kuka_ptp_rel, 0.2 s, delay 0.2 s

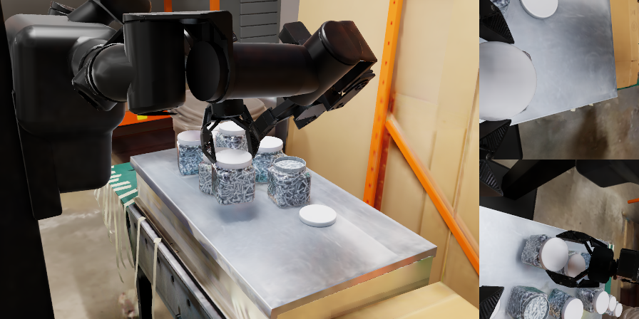R joints -46 -107 45 -112 -56 -6 85, 293 -323 446, -11 68 -72, 99 17 0, 103. L joints -73 15 -65 -119 58 84 -24, 297 -147 313, -11 -52 -85, -98 17 2, 91. Camera -245 -1157 813, 44 81 -39, 88 -48 0

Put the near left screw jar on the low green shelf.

L: PTP_REL {A1 0.06, A2 0.04, A3 0.08, A4 -0.11, A5 0.08, A6 0.11, A7 0.09}
L: GRIP(71.7)
